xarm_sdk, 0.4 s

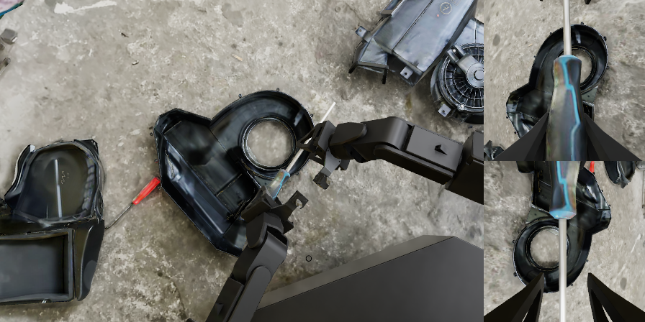R 483 -1 241, 22 58 -78, 70 47 54, 44. L 417 116 223, 63 -28 -73, -75 -49 -46, 34. Camera 373 196 1465, 11 -4 -99, -34 -94 0
right.set_servo_cartesian([482.8, -1.2, 240.6, 145.4, -17.8, 135.7])
right.set_gripper_position(378)
left.set_servo_cartesian([416.7, 116.0, 222.6, -148.0, -30.7, -74.6])
left.set_gripper_position(286)

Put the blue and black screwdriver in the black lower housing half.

right.set_servo_cartesian([497.5, -61.3, 266.2, 145.0, -17.4, 127.5])
right.set_gripper_position(382)
left.set_servo_cartesian([415.7, 146.9, 227.6, -151.4, -29.6, -70.0])
left.set_gripper_position(0)
